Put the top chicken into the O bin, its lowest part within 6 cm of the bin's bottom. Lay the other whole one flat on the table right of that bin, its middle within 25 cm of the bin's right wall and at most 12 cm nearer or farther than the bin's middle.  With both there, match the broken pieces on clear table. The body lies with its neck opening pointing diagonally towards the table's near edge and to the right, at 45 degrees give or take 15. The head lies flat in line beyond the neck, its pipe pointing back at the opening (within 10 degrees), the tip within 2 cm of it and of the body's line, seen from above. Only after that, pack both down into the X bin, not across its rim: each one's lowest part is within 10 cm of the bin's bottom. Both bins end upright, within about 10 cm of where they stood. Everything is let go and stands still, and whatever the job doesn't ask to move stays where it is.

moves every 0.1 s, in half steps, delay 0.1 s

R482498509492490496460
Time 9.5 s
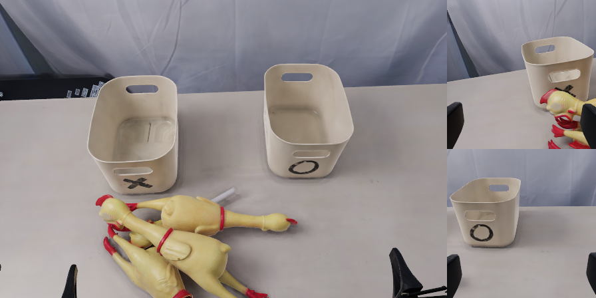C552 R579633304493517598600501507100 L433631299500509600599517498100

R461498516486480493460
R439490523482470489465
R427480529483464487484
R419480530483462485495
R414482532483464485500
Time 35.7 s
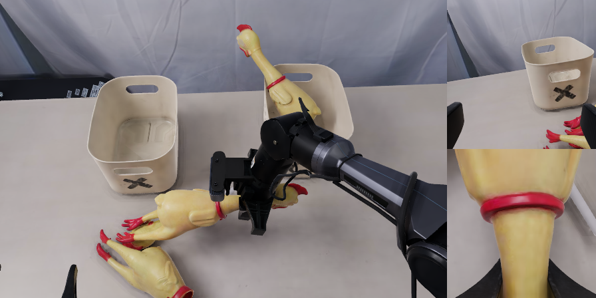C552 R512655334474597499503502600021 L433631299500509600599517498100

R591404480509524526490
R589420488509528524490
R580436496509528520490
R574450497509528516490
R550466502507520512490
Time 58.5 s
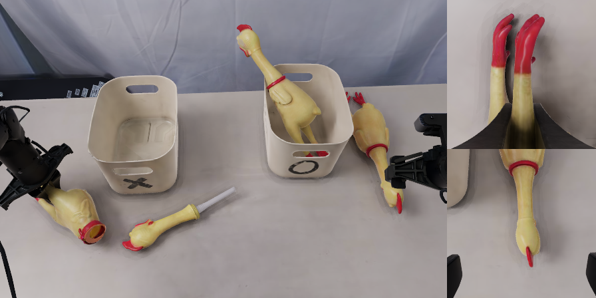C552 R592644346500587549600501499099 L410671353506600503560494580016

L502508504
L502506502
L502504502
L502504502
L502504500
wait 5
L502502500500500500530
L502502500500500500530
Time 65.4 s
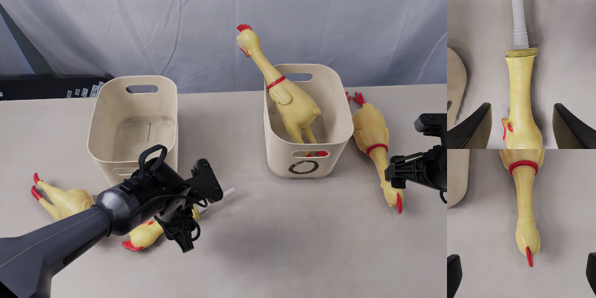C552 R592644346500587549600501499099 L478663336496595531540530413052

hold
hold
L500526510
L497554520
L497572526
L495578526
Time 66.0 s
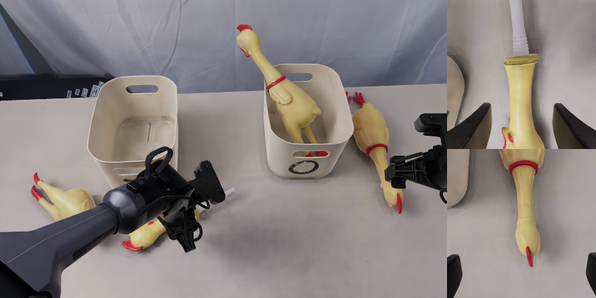C552 R592644346500587549600501499099 L479668338496595531539530413052

L491566520
L491552516
L492530510500496498460
L492516504500496498460
L492508502500496498464
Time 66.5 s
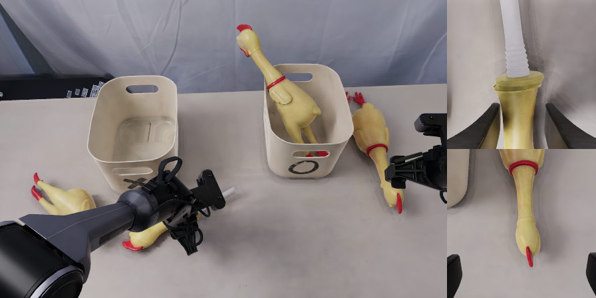C552 R592644346500587549600501499099 L479679342496595531538530413019

L492506498500496500482
L490506498500496500483
L490506496498496500483
L492506496498498500484
L489476485
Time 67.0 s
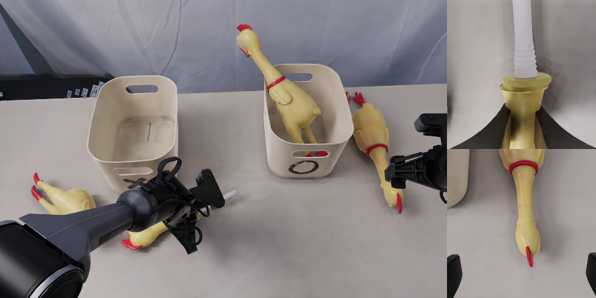C552 R592644346500587549600501499099 L479679342496595532539531413018

L485448475
L480428467
L480422463
L483452469
L489478479
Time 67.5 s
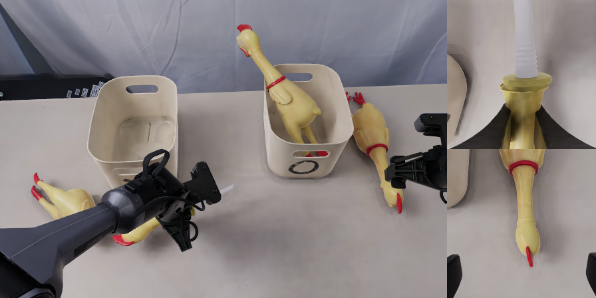C552 R592644346500587549600501499099 L477668339496594533539531413018

L491496486
L493500488
L492500490
L492498490
L494498490
L494498490
L494498490
L494498490
L492498490
L494498492
L496500496
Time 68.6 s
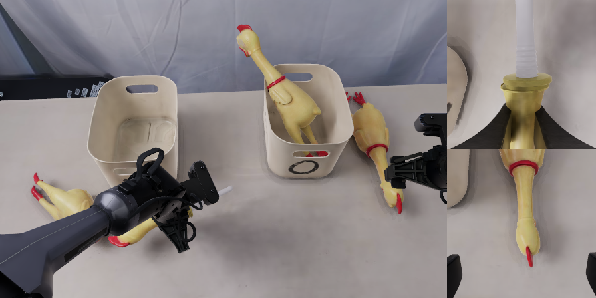C552 R592644346500587549600501499099 L476666337496595531539530413017

hold
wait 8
L498500490500486500490
L495500482498472498490
L493500474498458498490
L491500470498454500490
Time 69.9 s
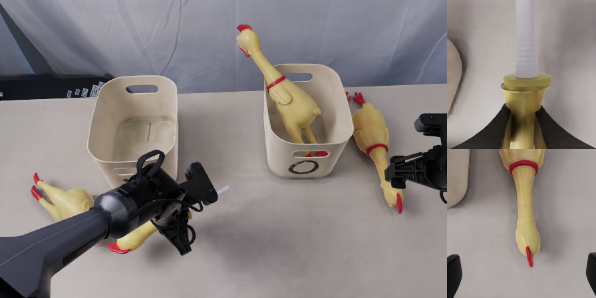C552 R592644346500587549600501499099 L475666334493595529551528419017

L491500468500450500490
L489500467500450500490
L489500467500448500490
L489500467500450500490
L489502467500450500490
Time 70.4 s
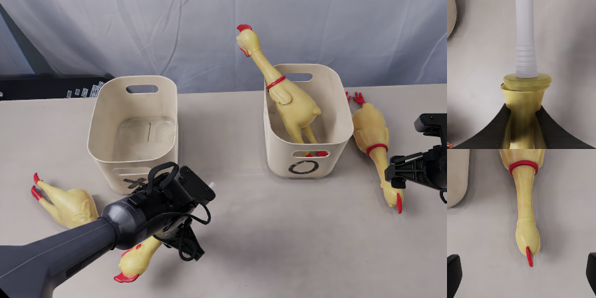C552 R592644346500587549600501499099 L474666328485596525574527438017

L489502467500450500490
L490504465500448500490
L490504465500448500490
L490506465500448500490
L492508466500448500490
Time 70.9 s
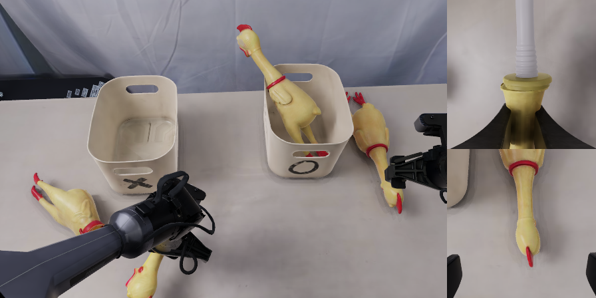C552 R592644346500587549600501499099 L472667321478596518591527468017

L491510468500448500490
L491512468500448500490
L489514469500448500490
L489516469500448500490
L489518471498448500490
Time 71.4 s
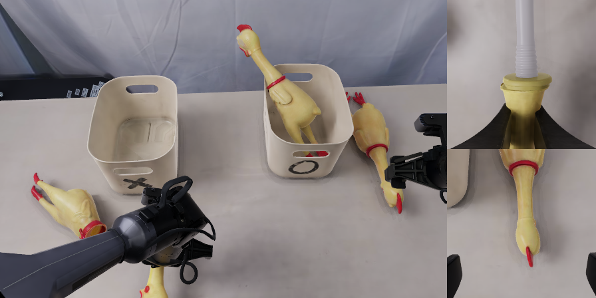C552 R592644346500587549600501499099 L471668314474596509596526506017

L489518471498448502490
L487518471498448502490
L485518471498448502490
L485518473496448502490
L485518473496446502490
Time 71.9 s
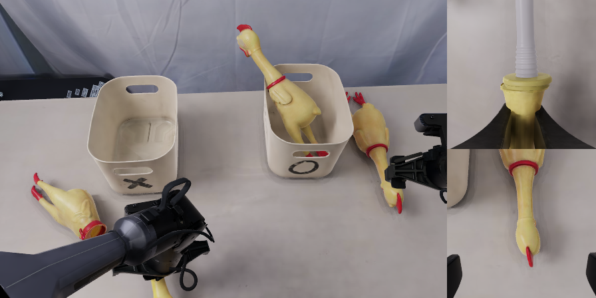C552 R592644346500587549600501499099 L469670309473596501589524538017

L483518475496448502490
L483520475498450504490
L481526481498456504490
L483530487498462504490
L486526493498474502490
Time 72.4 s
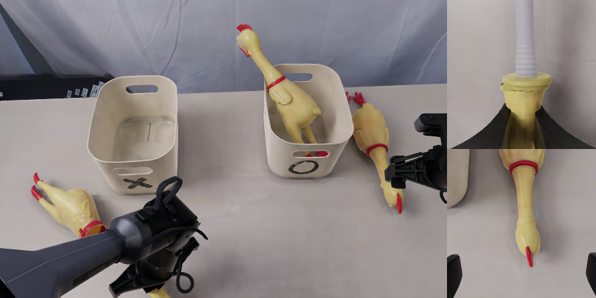C552 R592644346500587549600501499099 L467672305474596492574525562017

L490524500498484502490
L492524504500490500490
L492526506500492500490
L492526506500492500490
L492526506500492502490
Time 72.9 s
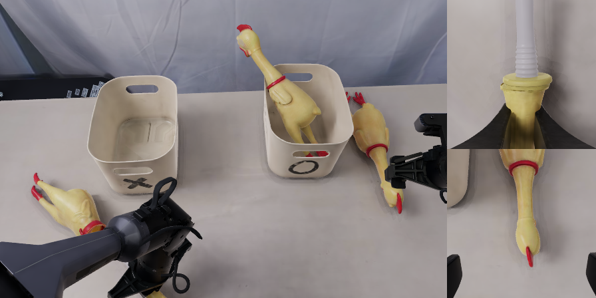C552 R592644346500587549600501499099 L465676304475596489569526568017

L494522504
L496516504
L496512504
L496510502
L496508502
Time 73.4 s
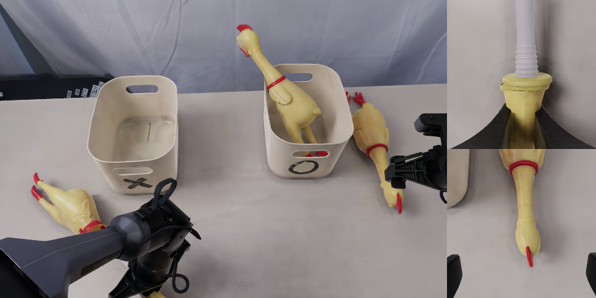C552 R592644346500587549600501499099 L465678305475596489567526570017

L496508502
L498508504
L498508504
L496508502
L496508504
L498508504
L498508502
L498508502
L498508502
L496508502500498500530
L498508502500498500530
L498508502500498500522
L498508502
L498506502
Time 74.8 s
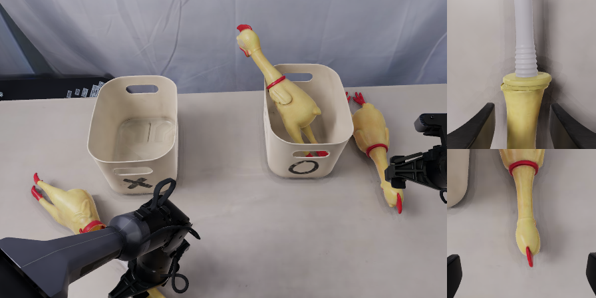C552 R592644346500587549600501499099 L465678305475596489567526570046

L498506502
L498506502
L500480510502500498500
L503452518506500496500
L482432541510500494500
L459422558512498493500
L441436563510498492506
L433450561510500496506
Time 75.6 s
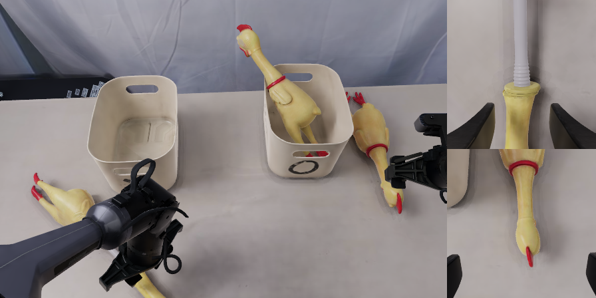C552 R592644346500587549600501499099 L462668311480598493566518573048

L431460559508500498500
L452472542506502498500
L452470542508502498500
L446466546508500498500
L439460555510500496500
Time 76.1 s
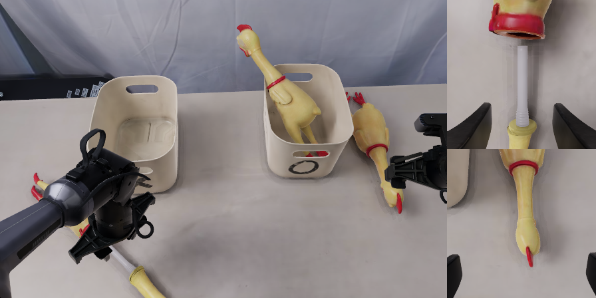C552 R592644346500587549600501499099 L451662321484599498565512575052

L452468542508502498500
L450472540508502498500
L442474545508500498500
L433472553508498498500
L450480540
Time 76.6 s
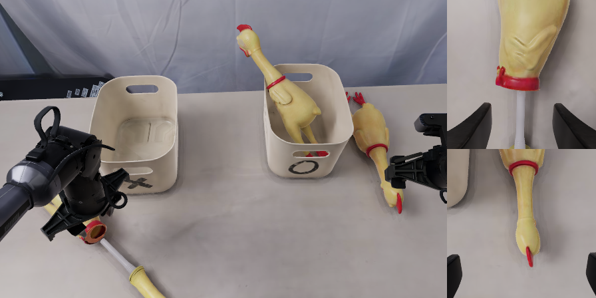C552 R592644346500587549600501499099 L438656332487599505564505576052

L450490538502500498500
L442494543502500498500
L433494553504500496500
L450496540
L452500540504500498500
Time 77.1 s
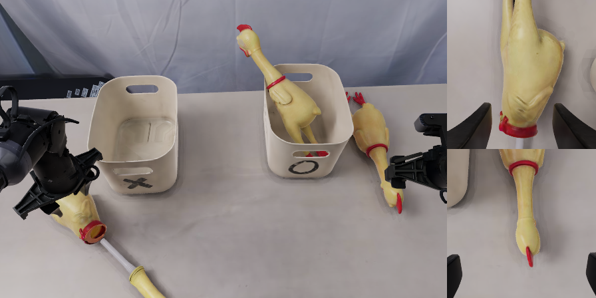C552 R592644346500587549600501499099 L426654340488599507563502578052

L450502544504498498500
L450502548504498496500
L454502542
L462502536504500498500
L469502529
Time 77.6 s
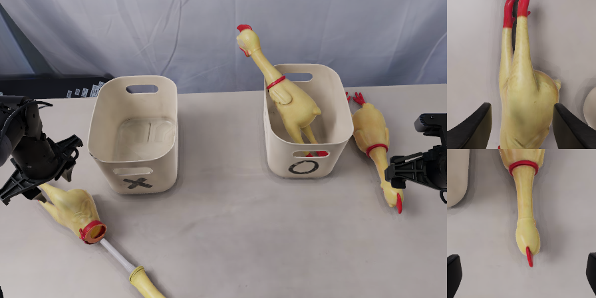C552 R592644346500587549600501499099 L417654348490599509562499579052

L473502525
L477502521
L481502517502500498500
L483502515
L483500515
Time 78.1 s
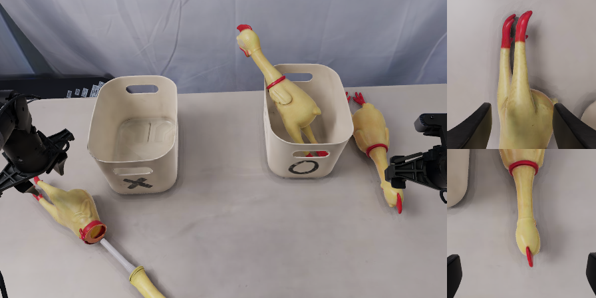C552 R592644346500587549600501499099 L413655351491599510562497579052

L483500517
L485500513
L492502508
L496502506
L496500504
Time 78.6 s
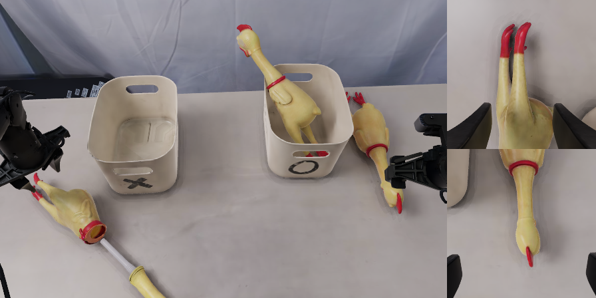C552 R592644346500587549600501499099 L411655353491599511562497579052

L496500504
L496500504
L498500504
L498500504
L498500504
L498500504
L498500504
L498500504
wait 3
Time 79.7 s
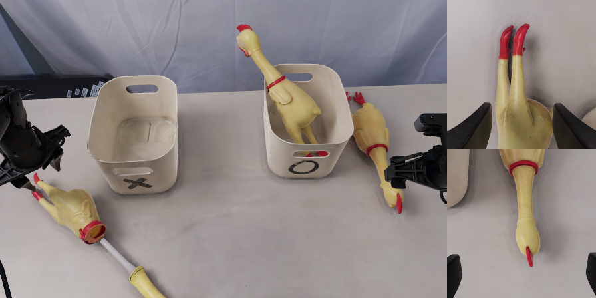C552 R592644346500587549600501499099 L411655354491599511562497579052

hold
L496528502498500500500
L494556504492500498500
L492576504492500498500
L492586508
L494572508
L496556508
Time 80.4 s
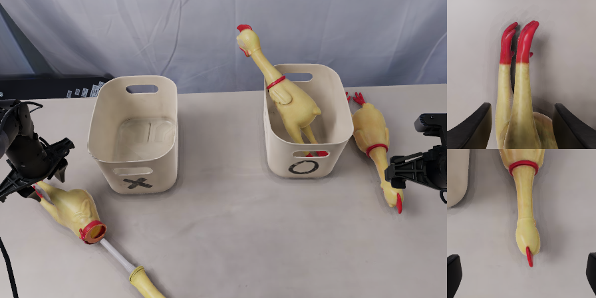C552 R592644346500587549600501499099 L410667353493600505562500579052

L498532506502500500460
L498516504502500500460
L500506502502500502464
L500504502502500502481
L500504502502500500483
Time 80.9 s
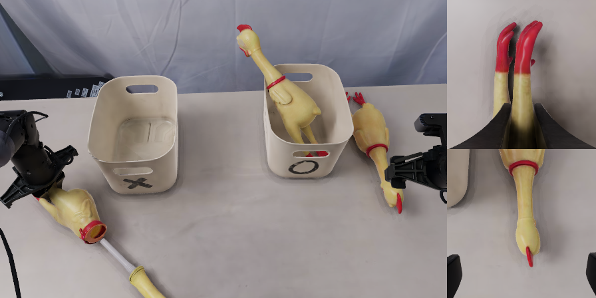C552 R592644346500587549600501499099 L410672354493600505562501579018

L500504502502500500484
L500504504502500500485
L500504504
L500474508506500502490
L501446512510500502490
L495410516518504503490
L489380518524508503490
L483366517528512503490
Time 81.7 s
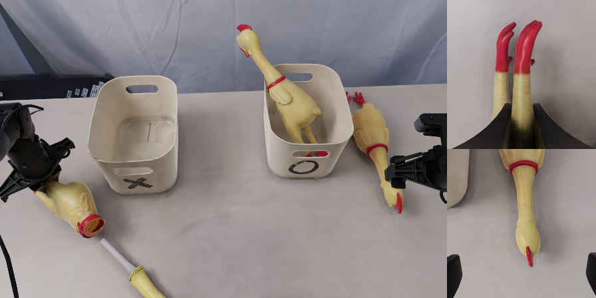C552 R592644346500587549600501499099 L409665356492599510563497578016

L479364515530512503490
L489366518532514503490
L501366524534514504490
L518372535534516504490
L530378543534514502490
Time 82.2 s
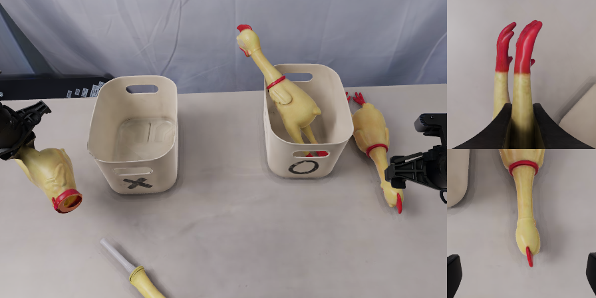C552 R592644346500587549600501499099 L407636361492594533570482569016

L538396546530512501490
L546412546528512501490
L539442532518510501490
L523468515510506500490
L512486507
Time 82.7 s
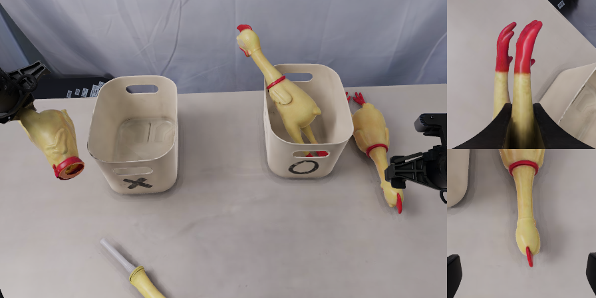C552 R592644346500587549600501499099 L412622369494588547574472561016

L508492502
L508492502
L508492504
L508492504
L508492504
L508492504
L508492504
L506494504
L502494502
L500494502
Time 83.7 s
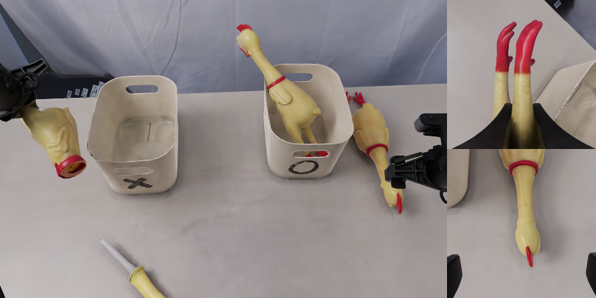C552 R592644346500587549600501499099 L413622369495588547575472561016

L500494502
L500494502
L500494502
L500494502
L500494502
L500496502
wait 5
L525476523510504500490
L552454546518508501490
L567460561518512501490
L569482565514512503490
L563502565508512504490
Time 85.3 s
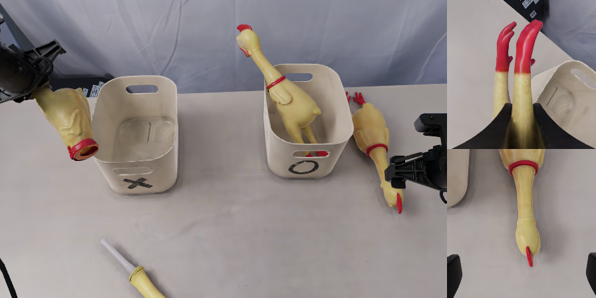C552 R592644346500587549600501499099 L423614378498582557579466552016

L542510546504508502490
L536526540502508506490
L538538542502508508490
L546548550502510510490
L536540540502508508490
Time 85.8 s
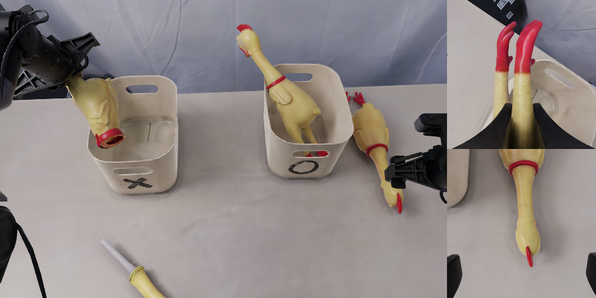C552 R592644346500587549600501499099 L434619387500581559584468544016

L535548532502510510490
L535554528503510512490
L539564530503512512490
L543578524499514514490
L545584520499516514490
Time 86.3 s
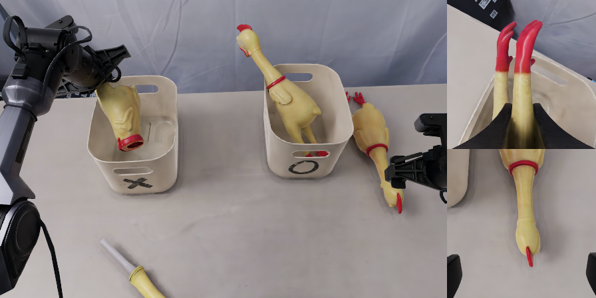C552 R592644346500587549600501499099 L443629393500579561589472537016

L537576514499514514490
L537576512499516514490
L536576510499516514490
L530568507499514512490
L526564505499512512490
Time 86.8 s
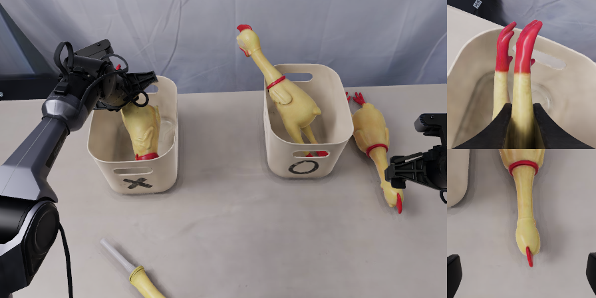C552 R592644346500587549600501499099 L452643395501579561594478527016

L520556505500510510490
L516548503500508510490
L512542503498508508490
L508532502498506506490
L504530500498504506490
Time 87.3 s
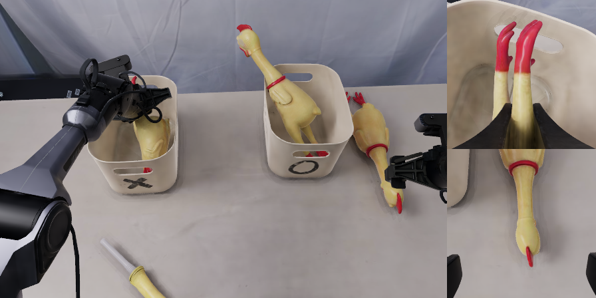C552 R592644346500587549600501499099 L456650396502579561596481522016

L504528500498504506490
L504530500498504506490
L504530498498504506490
L504532498498504506490
L502528498498504506490
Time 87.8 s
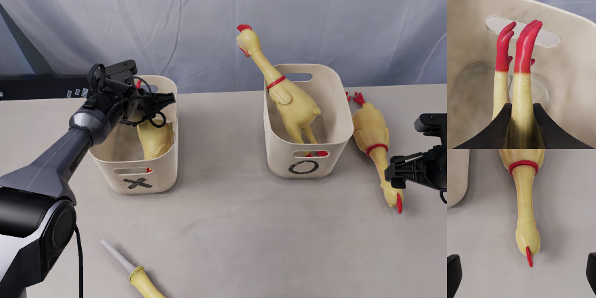C552 R592644346500587549600501499099 L458653396502579561597483519016

L500522498498504506526
L498518498498502504526
L496514498498502504519
L496516498
L494516496
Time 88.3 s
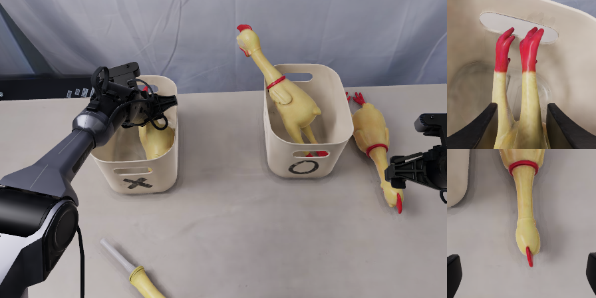C552 R592644346500587549600501499099 L459654396502579562597483518041

L496516496
L496516496
L494516496
L496516496
L496516496
L494516496
L494516496
L494516496
L496516496
L496516496
L496514498
L496514498
L496514498
L496514498
L496514498
L496512498
L496510496
L498506498
L498504498
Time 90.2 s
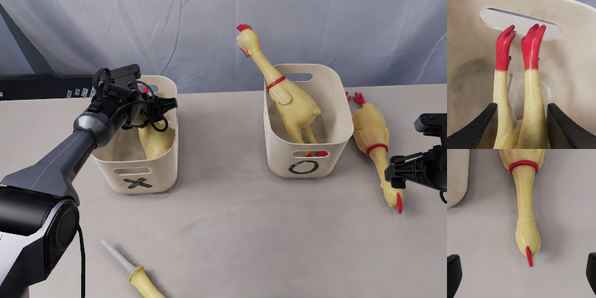C552 R592644346500587549600501499099 L458656396501579561597485518041

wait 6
L499482488
L497460476498498500500
L496434448492494498500
L497412426488490495500
L502416416484488491511
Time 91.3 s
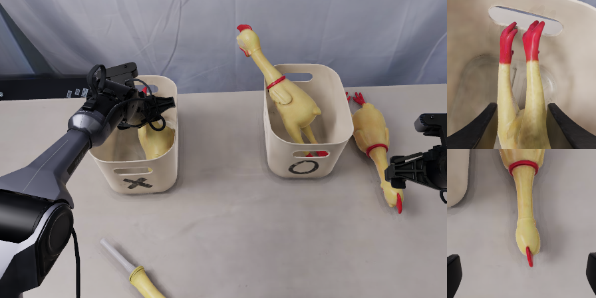C552 R592644346500587549600501499099 L457648390499581558597487520041

L506432414482486489511
L506450414480486489505
L506462410478484489500
L506468408479484487500
L506470406479484487500
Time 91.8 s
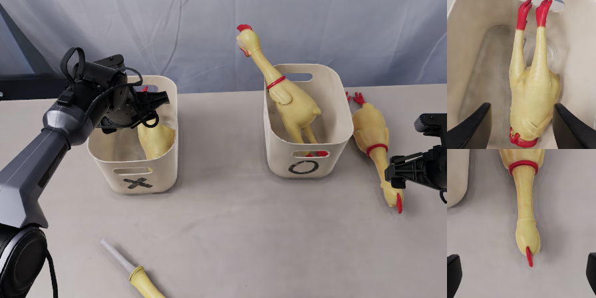C552 R592644346500587549600501499099 L457637373498588548594485530051

L506482404479484487500
L507492402479484487500
L507500402477484487500
L508514406475484487500
L510526410475484487500
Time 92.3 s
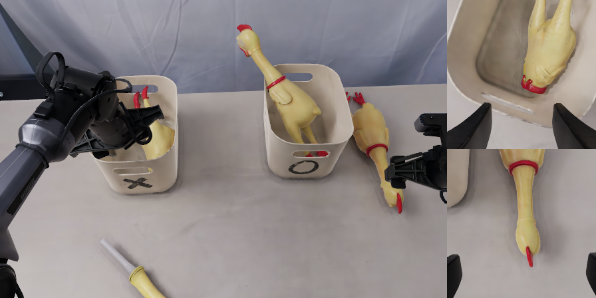C552 R592644346500587549600501499099 L457636355500594534590485542051

L512536412474484489500
L511524440482488491500
L511528442482488491500
L511534438480488491500
L511546426476486489500
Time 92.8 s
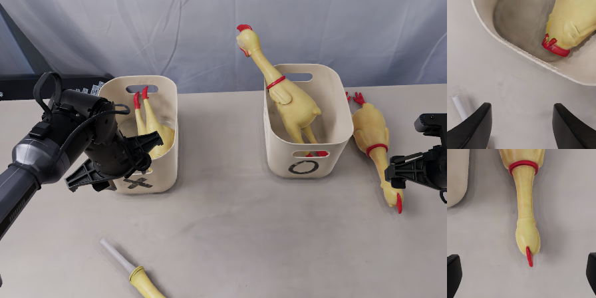C552 R592644346500587549600501499099 L458642343502597522586487550051

L510530446482488491500
L512530447482488491500
L513534441482486491500
L513544429478484491500
L512530451484488491500
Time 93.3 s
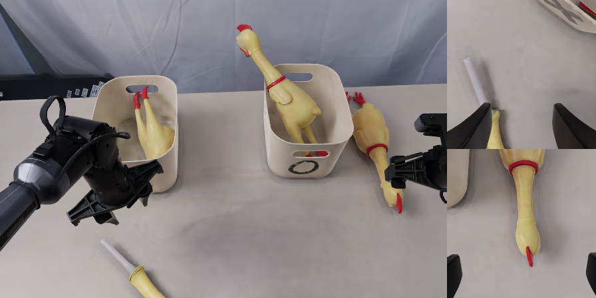C552 R592644346500587549600501499099 L459652328504600506580493559051

L512528453484488491500
L514528451486488491500
L512532447484486491500
L512528453486488491500
L512522463490490492500
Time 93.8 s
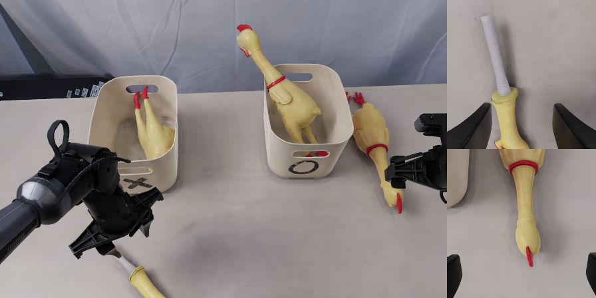C552 R592644346500587549600501499099 L460660317508600494576498565051

L511516470492490494500
L511512476494492494500
L509508480494492494500
L509506482494494494500
L509506482496494496500
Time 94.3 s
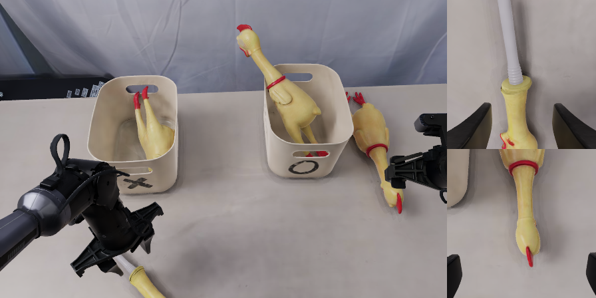C552 R592644346500587549600501499099 L460663313510599490574499567051

L507506484496494496500
L507506484496494496500
L509504488496494496500
L508500492498494496500
L508498496
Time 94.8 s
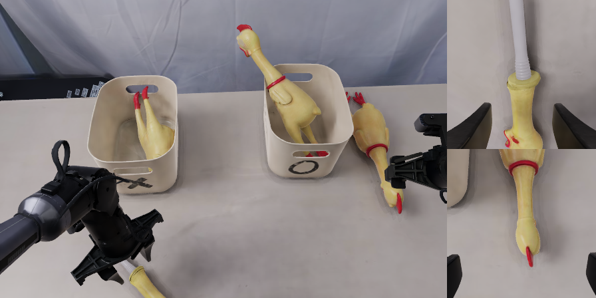C552 R592644346500587549600501499099 L460665310511599487573501568051

L506498496
L506496498
L506496498
L506496498
L506496498
L506496498
L506496498
L506496498
L506496498
L504498498
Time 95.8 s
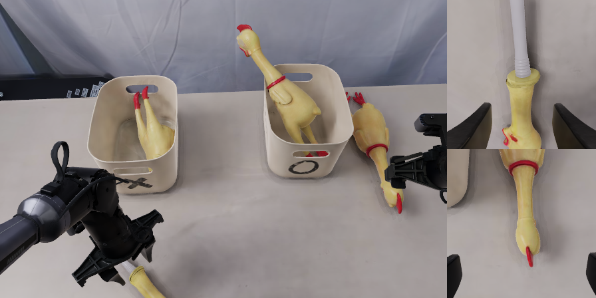C552 R592644346500587549600501499099 L461665310512598487572500569052

hold
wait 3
L504528498
L508556496
L510576492
L510584492
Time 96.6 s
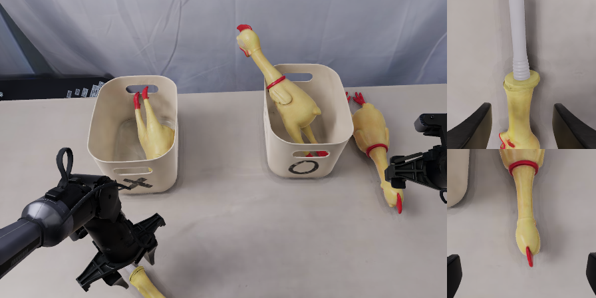C552 R592644346500587549600501499099 L462669309513598488571499571052

L508570492
L506556494
L504534496500504500460
L502520498500504500460
L500510500498502502464
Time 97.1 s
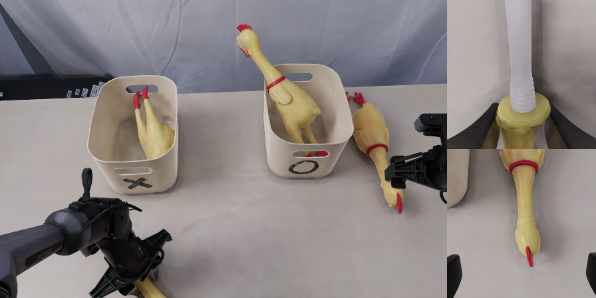C552 R592644346500587549600501499099 L464680308513598489571499571031

L498508498498502502476
L498506498498502502476
L498506498498502502476
L500476510498504500490
L499444524500504500490
L492410546508506500490
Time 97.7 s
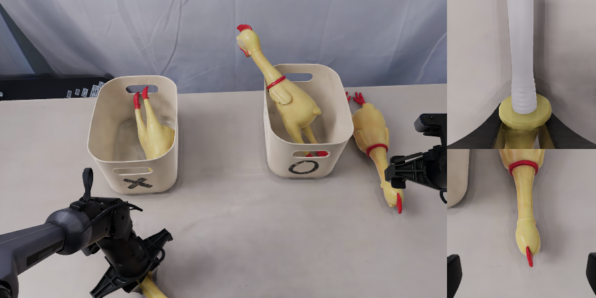C552 R592644346500587549600501499099 L465678309514598489571498570025

L481390559516508505490
L469388571522508507490
L462392576526508509490
L460396582530510509490
L460398586530512511490
